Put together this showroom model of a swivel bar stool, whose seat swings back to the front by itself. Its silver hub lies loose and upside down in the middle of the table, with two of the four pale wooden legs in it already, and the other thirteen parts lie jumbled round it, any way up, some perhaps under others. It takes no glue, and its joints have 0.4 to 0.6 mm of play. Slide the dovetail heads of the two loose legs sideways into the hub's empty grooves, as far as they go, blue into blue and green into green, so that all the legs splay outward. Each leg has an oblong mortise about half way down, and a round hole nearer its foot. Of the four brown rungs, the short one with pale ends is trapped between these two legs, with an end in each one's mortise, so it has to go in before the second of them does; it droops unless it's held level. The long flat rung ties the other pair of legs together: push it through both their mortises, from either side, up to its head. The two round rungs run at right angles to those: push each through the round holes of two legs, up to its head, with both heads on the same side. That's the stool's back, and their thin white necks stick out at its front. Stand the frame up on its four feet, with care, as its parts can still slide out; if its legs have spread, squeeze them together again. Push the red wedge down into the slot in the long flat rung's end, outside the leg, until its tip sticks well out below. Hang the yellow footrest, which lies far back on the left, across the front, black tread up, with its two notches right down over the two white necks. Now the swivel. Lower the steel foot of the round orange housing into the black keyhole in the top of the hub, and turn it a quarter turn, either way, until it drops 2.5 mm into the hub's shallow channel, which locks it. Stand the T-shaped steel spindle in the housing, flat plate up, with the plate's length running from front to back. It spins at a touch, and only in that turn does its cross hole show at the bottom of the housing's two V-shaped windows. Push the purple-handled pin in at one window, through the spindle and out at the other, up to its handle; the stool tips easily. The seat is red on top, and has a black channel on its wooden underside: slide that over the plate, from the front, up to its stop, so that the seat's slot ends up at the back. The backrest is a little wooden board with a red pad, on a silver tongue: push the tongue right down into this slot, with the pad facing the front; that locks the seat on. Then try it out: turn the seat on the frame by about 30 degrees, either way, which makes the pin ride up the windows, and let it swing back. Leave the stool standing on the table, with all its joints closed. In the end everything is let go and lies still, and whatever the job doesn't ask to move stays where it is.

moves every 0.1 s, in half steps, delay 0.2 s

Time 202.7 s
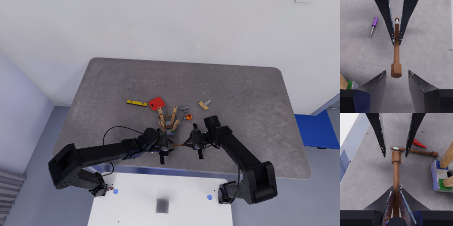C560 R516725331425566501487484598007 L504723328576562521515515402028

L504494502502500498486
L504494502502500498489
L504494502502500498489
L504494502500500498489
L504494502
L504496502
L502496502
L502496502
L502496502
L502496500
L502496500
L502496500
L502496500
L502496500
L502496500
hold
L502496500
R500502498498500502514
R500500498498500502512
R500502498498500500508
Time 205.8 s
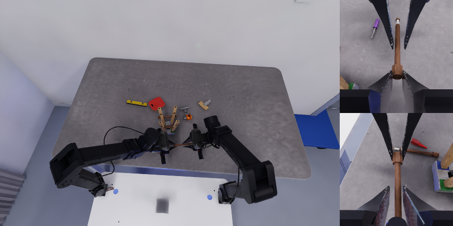C560 R516725331425566500487485598016 L504723328576561522516515403012

R529458517504496504500 L478500455475470517490
R520452539506494510510 L478500451475468515490
R511454556509494512510 L472502449475470515490
R502466540505494512506 L477498473484472511490
R500470544505494514513 L475492475486472511490
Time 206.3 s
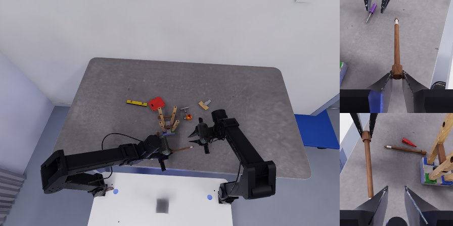C560 R522717337423564502487482598022 L500720318566571525531504405012

R501468556505494516512 L469490469488468511490
R500472550507496514507 L471488473490472508490
R500474550507496514512 L465488478492468508490
R501476560507496516512 L457482476494464506490
R500480552505496514507 L463482482498468506490
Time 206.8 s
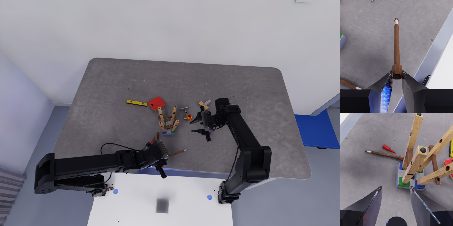C560 R523711350418558502486477596037 L495717311555578531550500413012

R502482552505496516523 L461482490500466504490
R507482560507496518522 L460480492500464504490
R508488552507498516512 L464482496502468504490
R508492552507498516513 L466482500504468502490
R509492564507498518512 L466480502506464500490
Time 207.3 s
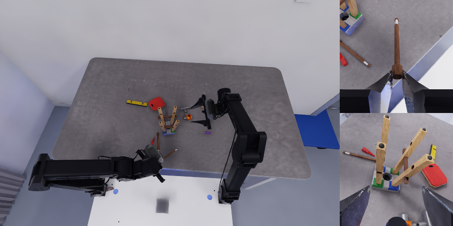C560 R524707367412548504488470594065 L486712306542580543570501429012

R508496554505500516507 L470482505506468500490
R508504552505500518512 L474482511508466500490
R509510560505500520512 L477482513510464500490
R508514550503500518507 L480484511510470500490
R491532530493498518500 L487486515512468499490
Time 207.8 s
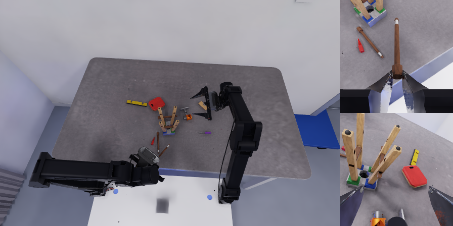C560 R526707380408538506491464593083 L482709305533578553584502445012

R473548521485496521500 L493486518516464497490
R475544513485498515500 L493490516514472497490
R467534487482498509500 L497494520514472497490
R461530468478496507500 L507498524514468499490
R463528470480496505500 L507498522514472499490
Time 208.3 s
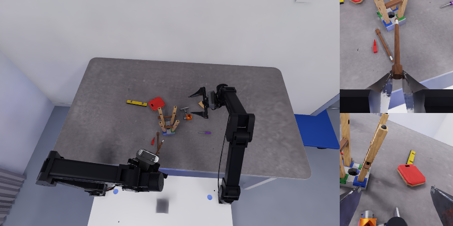C560 R523717385404528503494471595086 L482707308520572566594503467012

R464526464480498503500 L507504524516470499490
R464528456478498503500 L513510529518468497490
R470524463480498503500 L511510528516472499490
R470522463482496503500 L513510527518472497490
R474518463484498503500 L515514527520472499490
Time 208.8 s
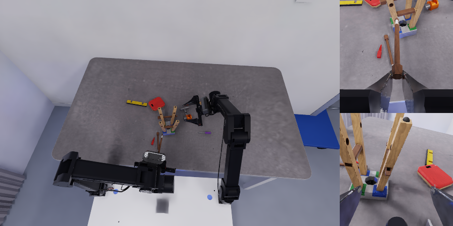C560 R515724376404527496492486599086 L486710312507567574599503487012

R476516467486498501500 L511516526518476499490
R479510475488498501500 L507510524518482499490
R483508479490498502500 L505506522516484499490
R487510483492500502500 L505506520514488501490
R489506486494500502500 L501502516512490501490
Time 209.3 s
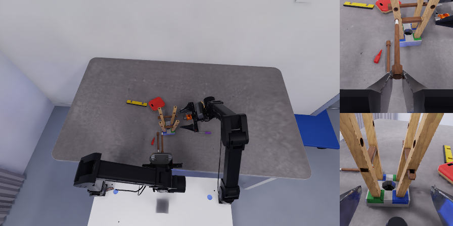C560 R509729368404527491490498599086 L491714317495558581600500506012

R488500493 L497498518510494504490
R486500495 L495496520508498506490
R484502497 L495496522506498506490
R484502497 L495498520506500506490
R488500497 L495500518506500508490
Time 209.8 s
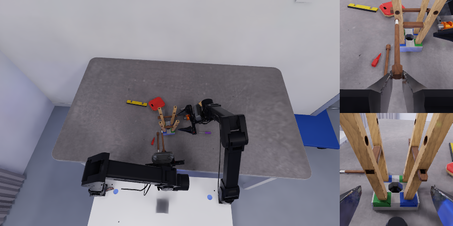C560 R507731365404526490490501599086 L493715319492556583599497511012

R494498498 L495498512506500508490
L494496508506500508490
L494496506504500506490
L494496506504500506490
L494496504504500506490
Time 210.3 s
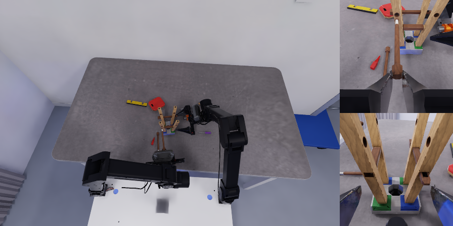C560 R505731365404526490490501600086 L493716321492555583599497512012

L494496504504500506490
L494496504504500506490
L496498502
hold
hold
hold
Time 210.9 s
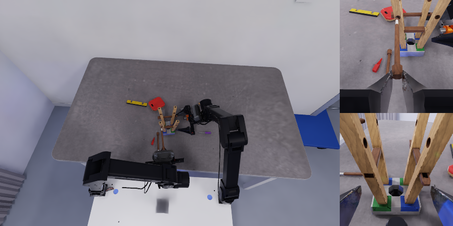C560 R505731365404526490490501599086 L492715322490553584599500512012

hold
R490502498
R484504499
R482504499
R484504501
R490504502
R490506502
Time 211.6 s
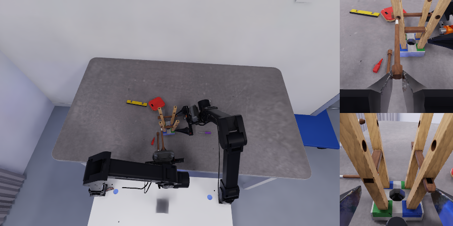C560 R502731364404525490490501599086 L492715322490553584599500512012

R490506502
R486508501
R492506502
R498506504500500496460
R502504506500500496460
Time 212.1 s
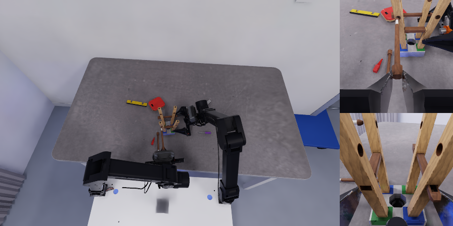C560 R499732364404524489489501599086 L492715322490553584599500512012

R502506504500500496460
R502508502500502498460
R502508502502502498460
R502506502502502498460
R502508502
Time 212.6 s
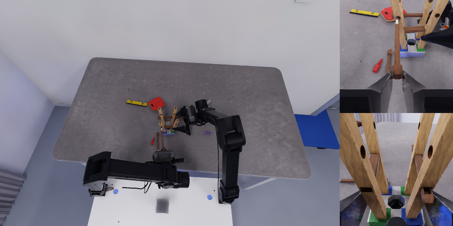C560 R499732364404524489489502599065 L492715322490553584599500512012

R502508502
R502506502
R502506502
R500506502
R500506502
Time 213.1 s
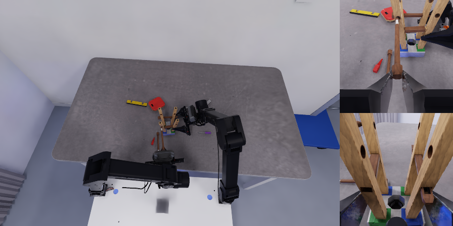C560 R499732364404524489489501599065 L492715322490553584599500512012

R500504502
R502504502
R502504502
R500504502
R500504502
R502504502
R502504502
R500504502 L500500506
R500504500 L500500510500502500490
R500504502 L501500514
R502504502 L499498514
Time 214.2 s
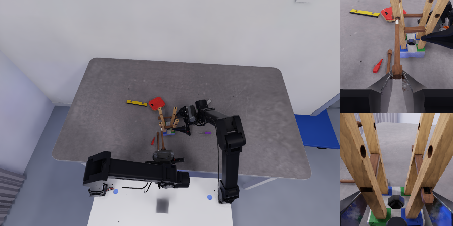C560 R499732364404524489489502599065 L492716323490553584599500512012

R502504502 L499496514
R500504500 L499498512
L500498508
L500498504
R500504502
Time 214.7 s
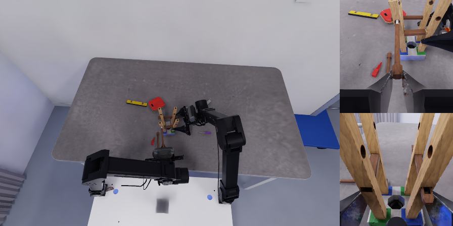C560 R499732364404524489489501599065 L492716325490553584599500511012

R500504502
hold
hold
hold
hold
hold
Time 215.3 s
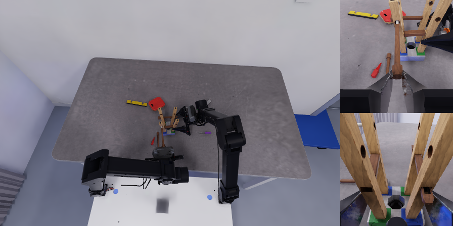C560 R499732364404524489489501599065 L492716326491553584599500511012

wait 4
L500500508
L499500514
L499500516
L500500508
L500500508
L501500512
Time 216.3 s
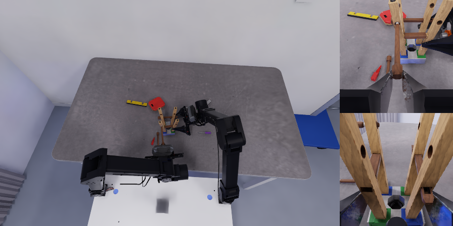C560 R499732364404524489489501599065 L491716328491553584599500511012

L501500516
L500500510
hold
hold
hold
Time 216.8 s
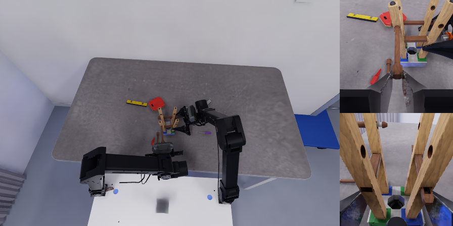C560 R499732364404524489489501599065 L491715330491553584599500511012

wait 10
L498500510
L497500520
L499498516
L501500514
L501500516
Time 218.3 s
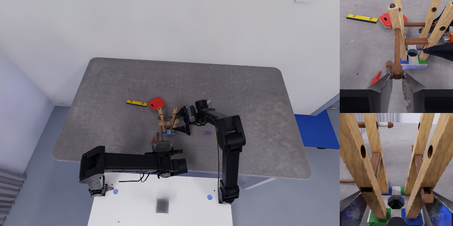C560 R499732364404524489489501599065 L491716333490553584599500511012

L501500518
L501500514
L501500514500502500490
L501500514
L501500512
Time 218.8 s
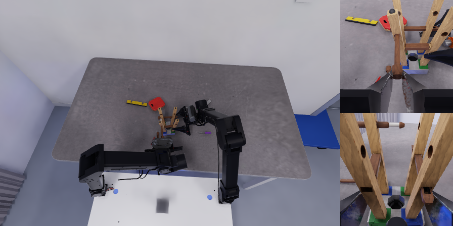C560 R499732364404524489489501599065 L490716337490553585599501511012

L502498506
hold
hold
hold
hold
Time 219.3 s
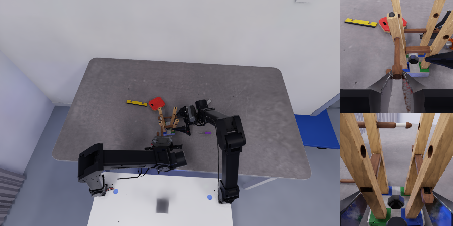C560 R499732364404524489489501599065 L490716338491553585599501510012

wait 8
L498500506
L499500512
L499500516
L497500514
L497500514
L497500514
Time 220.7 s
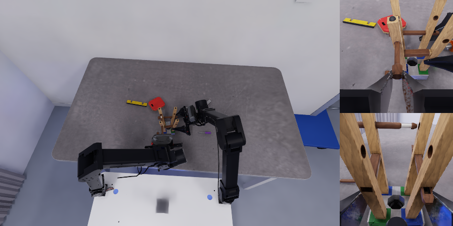C560 R499732364404524489489501599065 L490715340491553584599500511012

L497500514
L499500514
L498502508
L498500504
hold
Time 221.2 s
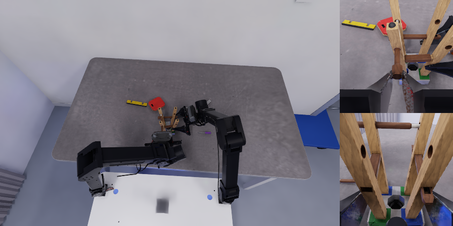C560 R499732364404524489489501599065 L490716343491553584599500510012

hold
hold
hold
hold
hold
hold
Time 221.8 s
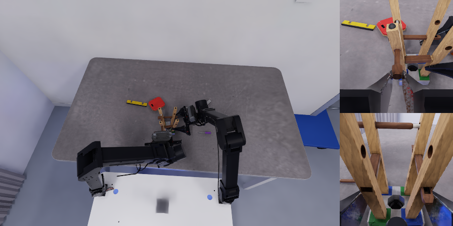C560 R499732364404524489489501599065 L490716343491553584599500510012

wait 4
L498500510
L499500520
L501500516
L501500514
L501500516
L501500518
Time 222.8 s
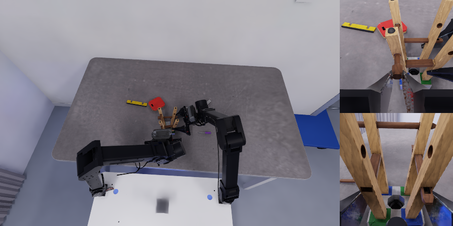C560 R499732364404524489489501599065 L490716346491553584599501510012

L501500516
L501500516
L501500516502500498490
L503500512
L502500508
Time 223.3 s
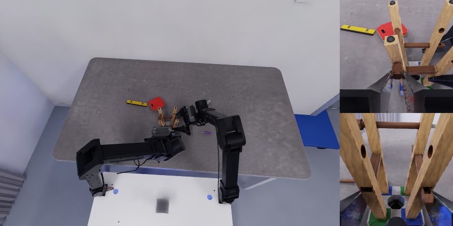C560 R499732364404524489489501599065 L489716350491553584599501510012

L502500504
L504498502
L504498502
L502500504
L504500502
L504498502
hold
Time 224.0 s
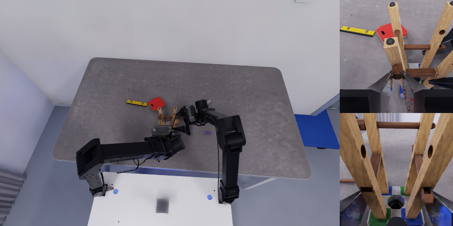C560 R499732364404524490489501599065 L489716350491552585599501510012

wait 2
R502502500498500498524 L502500502500500498514
R502502500498500498524 L502500500500500498509
R500498496498498500519 L502500500500502500506
R491464488495494518500 L496506494
R490462490495494520500 L496506494
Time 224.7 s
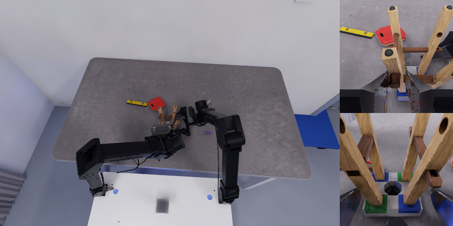C560 R501737366406534493492500600085 L490715352492551585599498511021

R492466492497494518500 L498506494
R494476492497494512500 L498504496
R496484494498496508500 L498504498
R498492496
R500496498
